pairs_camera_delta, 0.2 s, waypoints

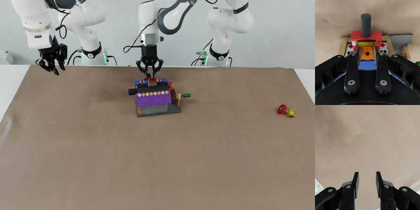R -408 -145 847, -4 60 80, -50 68 -54, 32. L -37 -141 1041, 2 90 44, 99 -7 8, 29. Camera 853, 3 -60 -80

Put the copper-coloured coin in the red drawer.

R: position x=+0 y=+0 z=+0 grip=-1 | L: position x=-1 y=+2 z=+0 rotation rx=+0.1 ry=-0.2 rz=-0.1 grip=-29
